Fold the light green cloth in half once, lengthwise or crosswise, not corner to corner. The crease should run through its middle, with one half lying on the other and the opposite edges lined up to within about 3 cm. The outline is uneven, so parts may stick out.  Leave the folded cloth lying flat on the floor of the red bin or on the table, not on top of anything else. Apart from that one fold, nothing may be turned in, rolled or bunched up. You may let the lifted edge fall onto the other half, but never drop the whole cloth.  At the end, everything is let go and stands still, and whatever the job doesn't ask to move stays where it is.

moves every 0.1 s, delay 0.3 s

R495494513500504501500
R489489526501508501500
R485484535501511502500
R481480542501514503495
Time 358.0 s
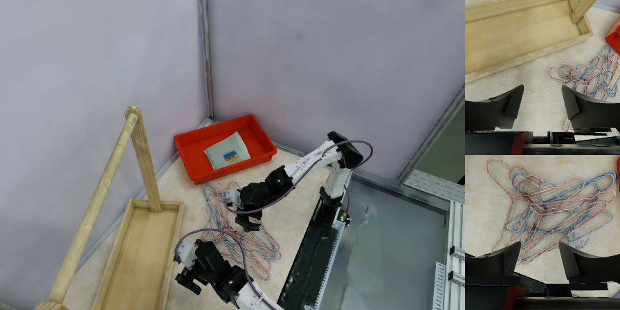C549 R513755391443582503503498600086 L469744342434561544544484588086

R477476542501514504495
R477477540502513505500
R478480542503514504500
R479482544503514504500
R478482544503514504500
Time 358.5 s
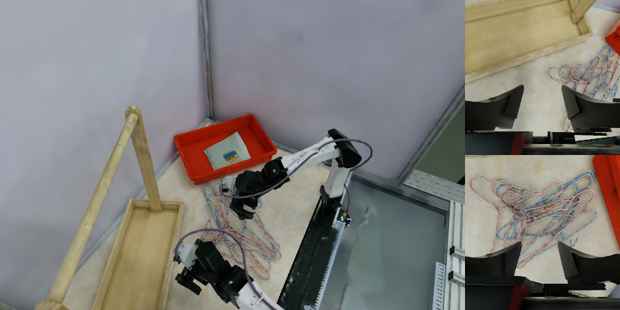C549 R508752405443581512518498598081 L469744342434561544544484588086

R477482546503515504495
R477482547503515504495
R478483545503515504500
R479485547503515504500
R479486547503516504500
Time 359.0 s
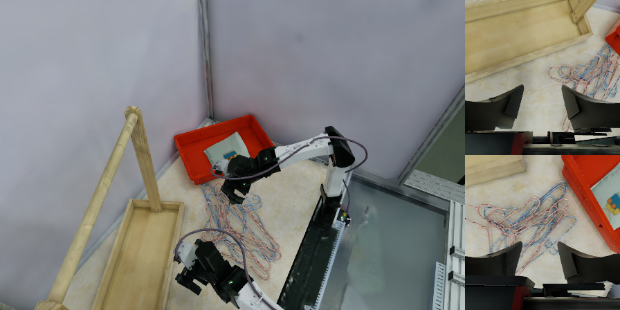C549 R500749422444580523535497594077 L469744342434561544544484588086

R479487546503515505500
R478488548503516505494
R479489548504516505494
R478488547504516505500
R478489548504517505500
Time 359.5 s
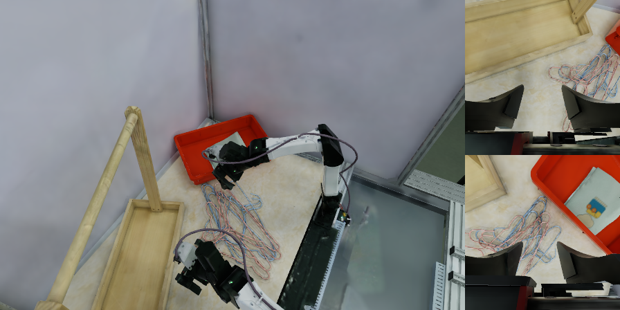C549 R495748436447579532548497588075 L469744342434561544544484588086

R479491549503517505500
R480492549503517505500
R482495549503517505495
R482496549504517505495
R482496547504517505500
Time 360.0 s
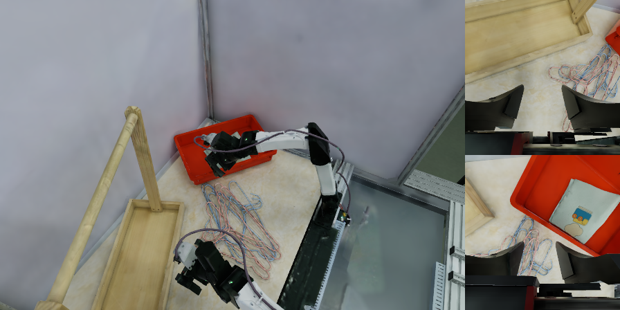C549 R487749453451576542562497578071 L469744342434561544544484588086

R481499548504517505500
R483501547504517504500
R485502545503516504500
R490500535503513503500
R493500529503512503495
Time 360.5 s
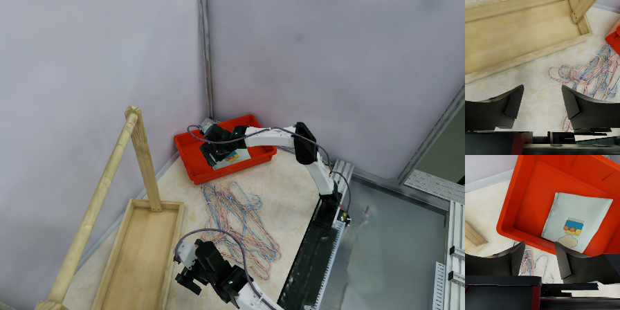C549 R479753470458574552575497566066 L469744342434561544544484588086

R495500524503511503495
R493499523504511504500
R494500522504510503500
R495498522504509503500
R495495520504509504500
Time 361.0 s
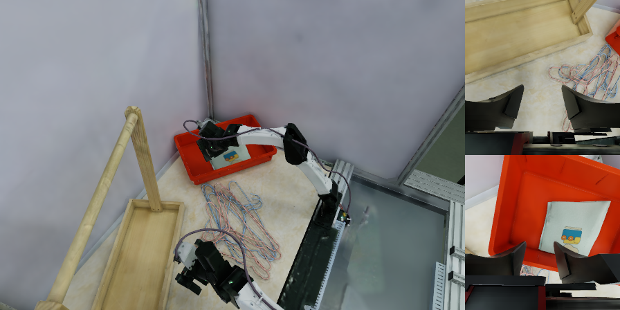C549 R477757477462574556581498559062 L469744342434561544544484588086

R496493519504508504500
R496493519504508504500
R495494519504508504500
R495494519504507504500
R496492516503507504500
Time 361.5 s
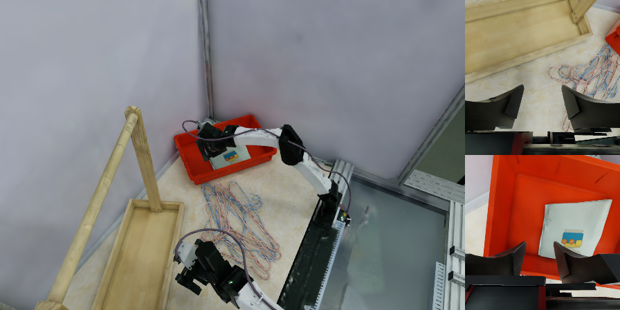C549 R476761480465574558584497554062 L469744342434561544544484588086

R497490514503506504500
R497487513504505504500
R498487512504505503500
R498488511504504503500
R498488511504504503500
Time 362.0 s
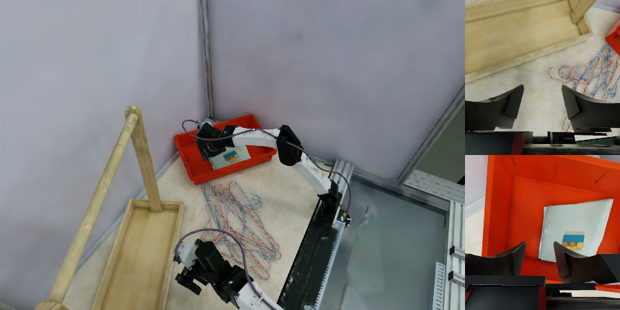C549 R475762482466573559585498552062 L469744342434561544544484588086

R499490510503504503500
R499493508502503502500
R499496505
R498499501
R499502499
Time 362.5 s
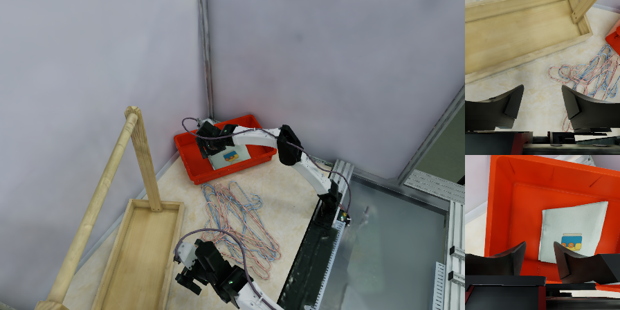C549 R475759484466571562587498549062 L469744342434561544544484588086

R499503498
R500502498
R500500498
R500500498
R500500498
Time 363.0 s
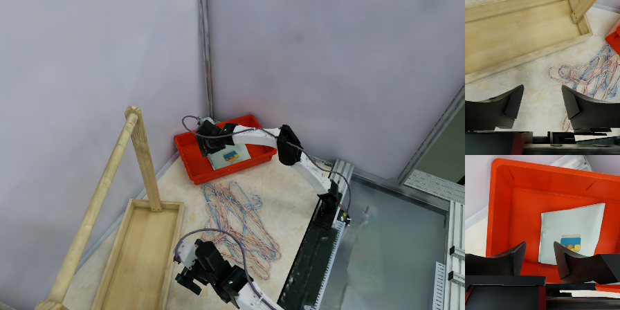C549 R475759485467570563588498548062 L469744342434561544544484588086

R500500498
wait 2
R498514504499500499484
R496528509498500499484
R495532511497500498488
R495540512496500499483
R495541512496499500484
R493531509497499502489
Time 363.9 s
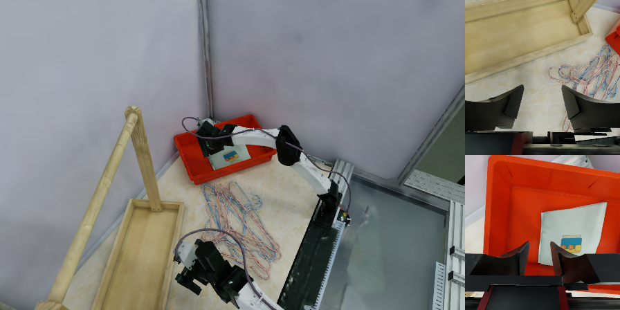C549 R475764486469572562588497548046 L469744342434561544544484588086

R494527506498499502500
R496527502
R498526500
R500525499
R501522499498498500469
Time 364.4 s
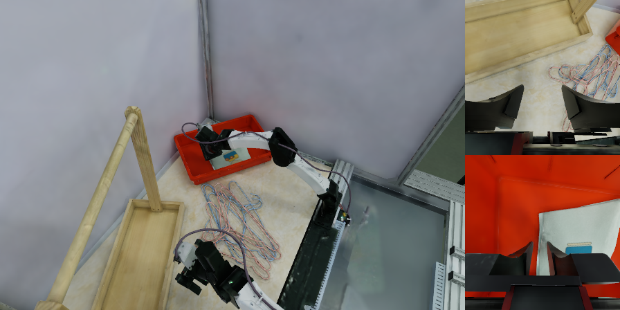C549 R473775489470573561588498547030 L469744342434561544544484588086

R501518499498498500469
R502516499498498499481
R505516498498499497492
R505515498498499497492
R505515498498499497492
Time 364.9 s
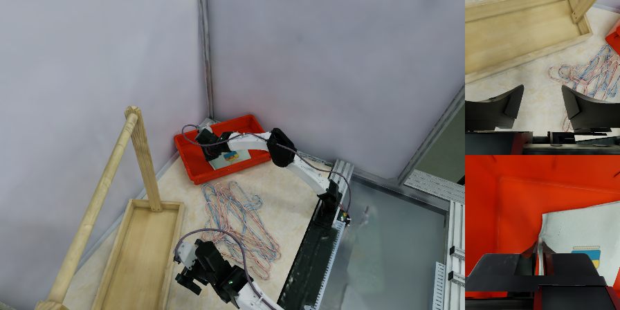C549 R472777490468572561588499547009 L469744342434561544544484588086

R508495499497499499492
R510475500496499501492
R517461503495499505492
R523448506495500508492
R520449505497500508492
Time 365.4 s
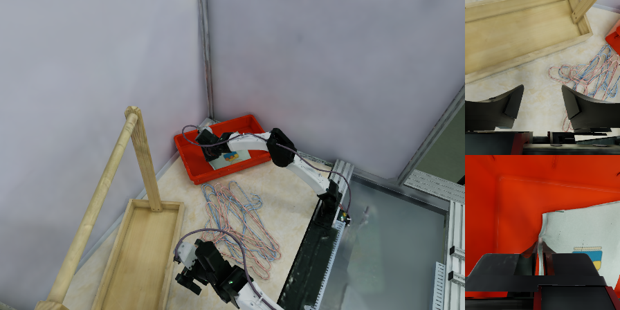C549 R472778490467573560588501548009 L469744342434561544544484588086

R508451505500501508492
R498459501502500507492
R496469497502499505492
R496471497502499505492
R496471497502499505492
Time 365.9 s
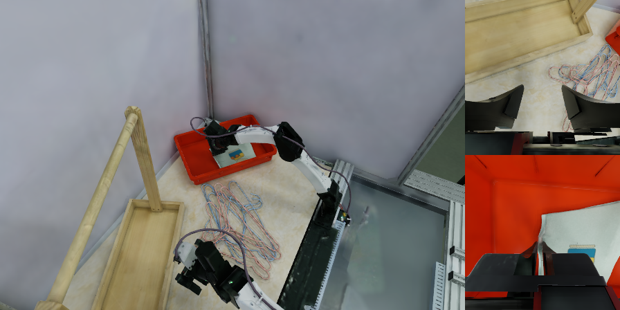C549 R479772493465575556588506547009 L469744342434561544544484588086

R496472498502500504492
R496476499502500504492
R497484499502500503492
R496492499
R496497499
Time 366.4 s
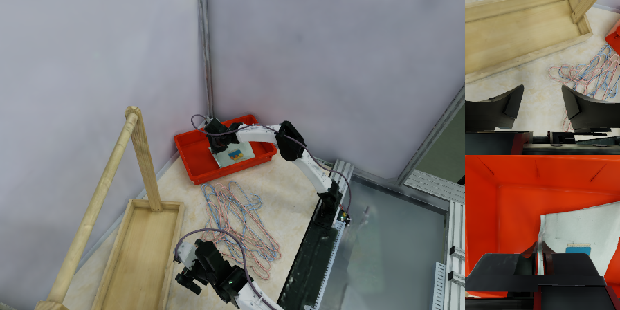C549 R479767492463574556588508547009 L469744342434561544544484588086

R497500499
R497500500
R498500501
R499500502
R499500502
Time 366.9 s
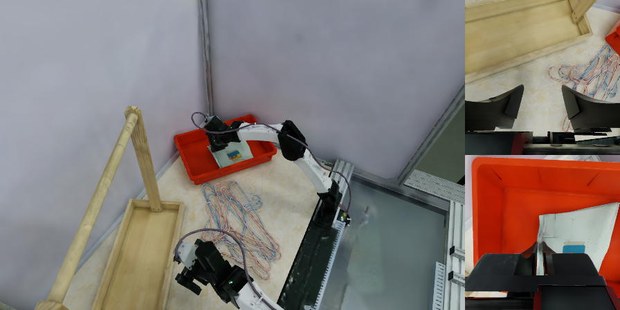C549 R479765492462573557588509548009 L469744342434561544544484588086

R499500502
R499500502
R499500502
R499500502
R499500502
R499500501
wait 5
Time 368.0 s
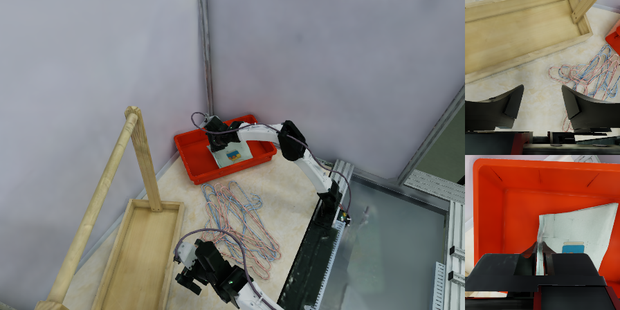C549 R478764492462572557588509547009 L469744342434561544544484588086

hold
R510487505498501505492
R521473510496501511492
R532467515494501516492
R539461518493502519492
R530468518494501517492
R529481516495500515492
R529494512494498513492
R528503507494498509492
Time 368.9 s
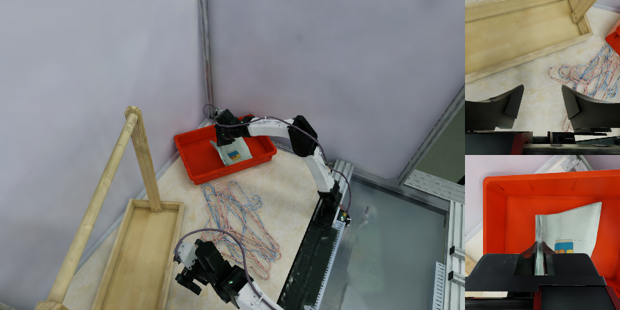C549 R489754497454568557587523543009 L469744342434561544544484588086

R531503510495498508492
R534502513496499508492
R533505511497499507492
R537509513497499505492
R537511513498499503492
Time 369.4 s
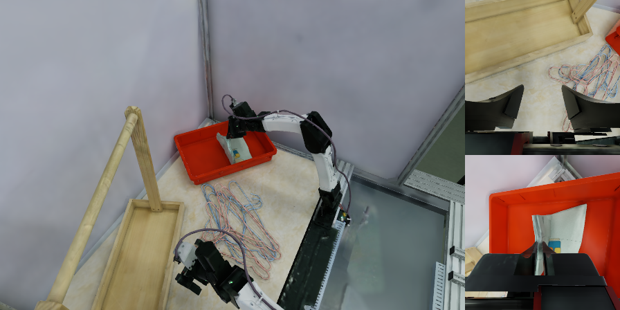C549 R500752502448565555585535540009 L469744342434561544544484588086

R531511510
R531514509499498501492
R528515508500498501492
R528516506
R523514504
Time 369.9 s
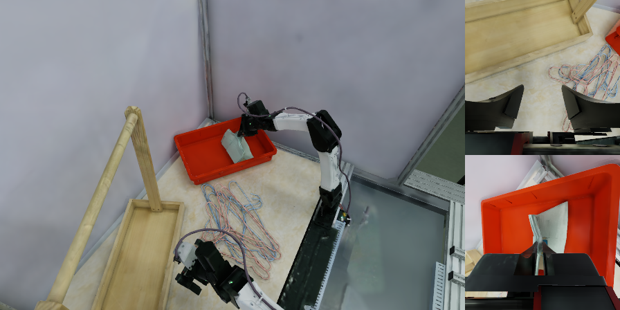C549 R513756509448564556585539534009 L469744342434561544544484588086

R518512503500497501492
R512510502501497501492
R511510501501497501492
R511510501500497500492
R511511501
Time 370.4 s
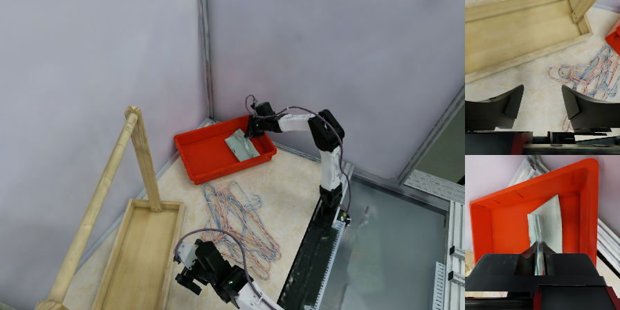C549 R520761511449565556586540533009 L469744342434561544544484588086

R511512501
R512514501
R512516501
R511514501
R509512500
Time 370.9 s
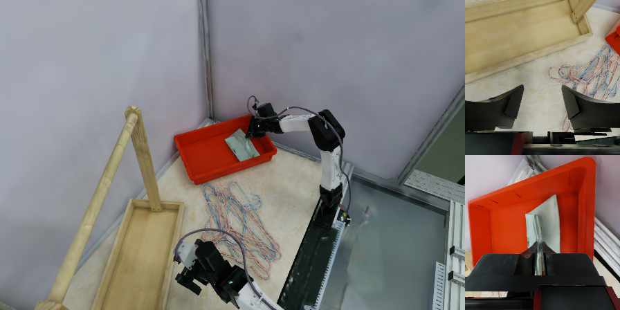C549 R521763512448564556585540533009 L469744342434561544544484588086

R507511499
R508511499
R508512499
R508512499
R507511499
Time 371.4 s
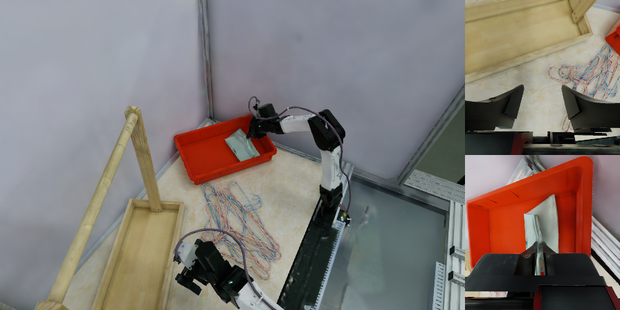C549 R522763512448564556585540534009 L469744342434561544544484588086

R504508498
R501505498
R499504498
R500503498
R500503498
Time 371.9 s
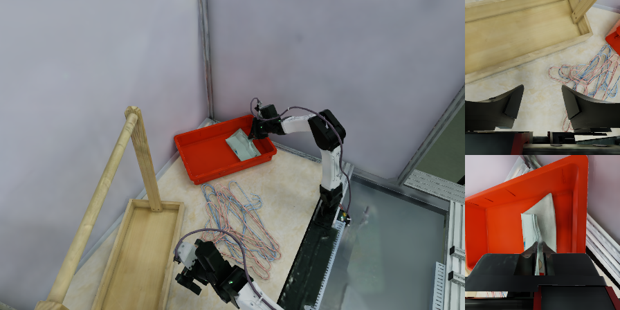C549 R524765513447564556585539535009 L469744342434561544544484588086

R500503498
R500504499
R500503499
R500503499
R500503499
R500502499
hold
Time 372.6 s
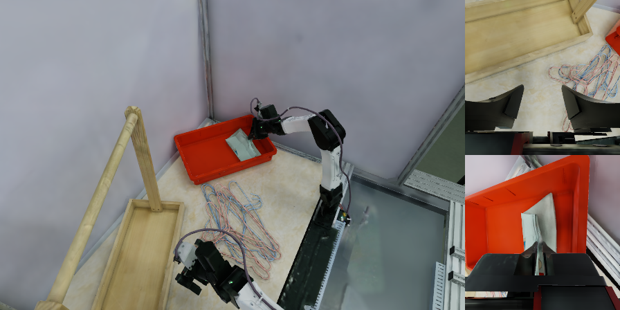C549 R524765513447564556585539535009 L469744342434561544544484588086

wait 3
R500500499500500500520
R500500499500500500519
R500500499500501500517
hold
hold
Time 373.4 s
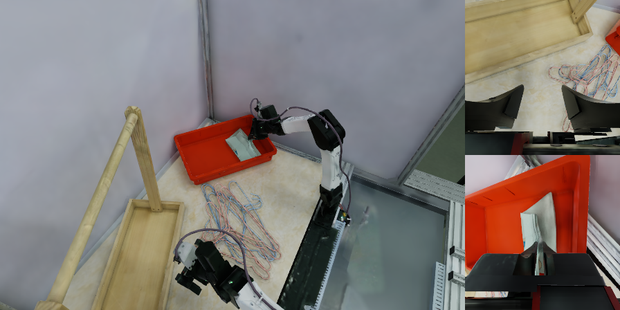C549 R524766513447564556585539535026 L469744342434561544544484588086

hold
hold
R503479498500500500520
R506458497500500501520
R503437492500500501533
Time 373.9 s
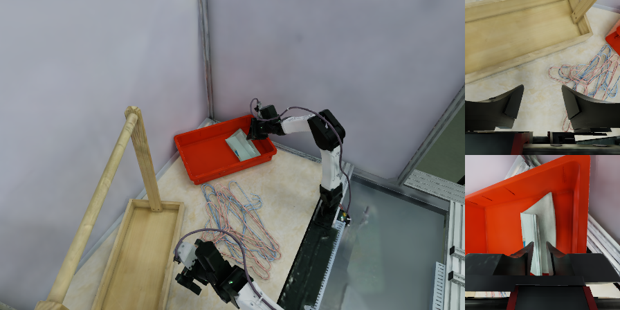C549 R524766512447564555585539535027 L469744342434561544544484588086

R496416490502500502520
R493425495504500503533
R490430488503500503520
R489441478501500500514
R492456480
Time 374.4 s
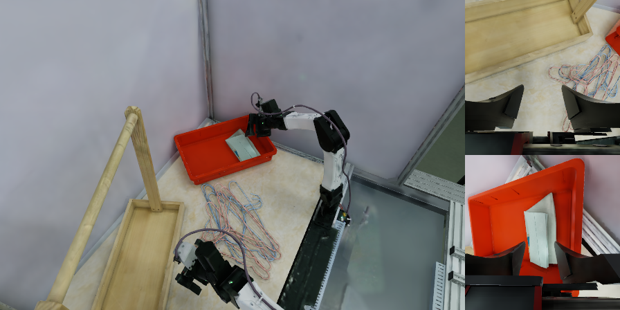C549 R524749511447564555585540535078 L469744342434561544544484588086

R496462488
R502471496502502501500
R503478500502503501500
R502477503503502502500
R500477504504502502500
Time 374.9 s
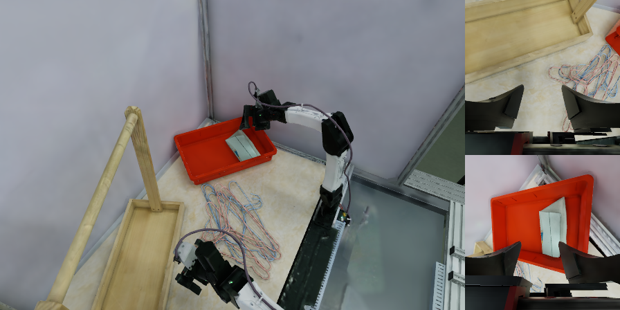C549 R521741505447567552585540535085 L469744342434561544544484588086

R500482503504501502500
R499489501503501502500
R500498500
R499503500
R499505500
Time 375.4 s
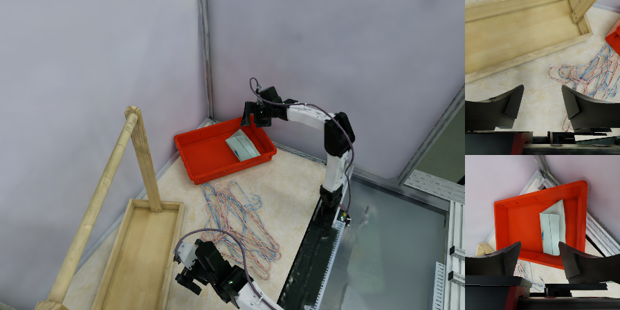C549 R522735505448564556585540534085 L469744342434561544544484588086

R499504500
R499505500
R499504500
R499504500
R499505500
R499505499
R500506499
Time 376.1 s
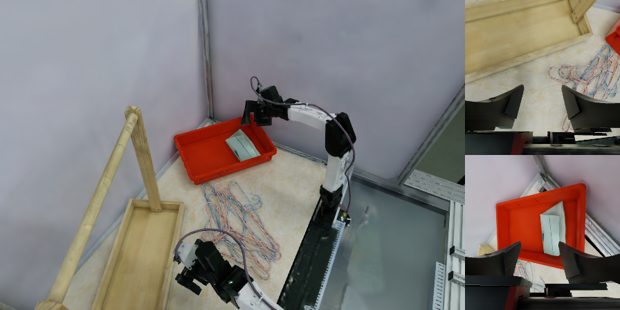C549 R522734506447563557585540534085 L469744342434561544544484588086

R500506498
R500505499
R500503499
hold
hold
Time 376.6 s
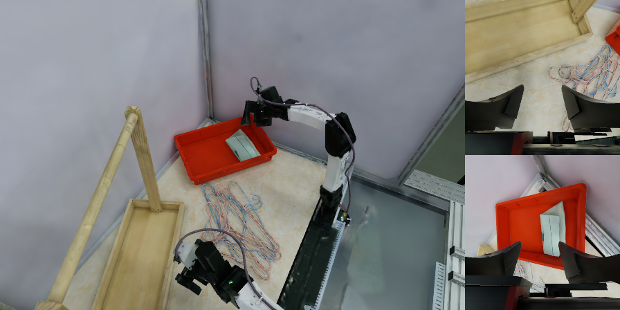C549 R522735506448564556585540534085 L469744342434561544544484588086

hold
hold
hold
hold
hold
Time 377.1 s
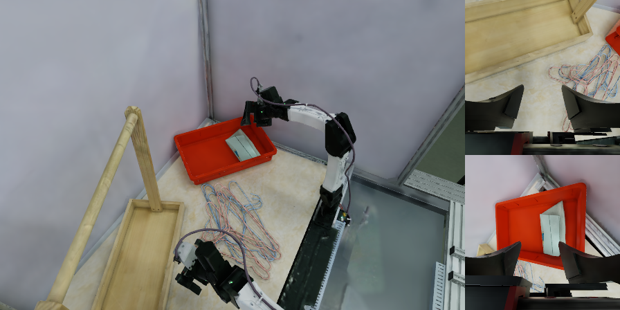C549 R522735505448564556585540534085 L469744342434561544544484588086

hold
hold
hold
hold
hold
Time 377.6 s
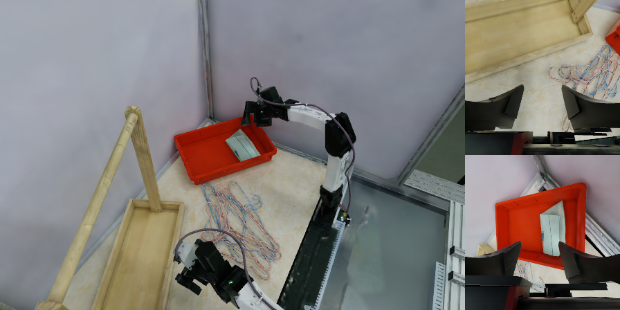C549 R522736505448564556585540534085 L469744342434561544544484588086

done
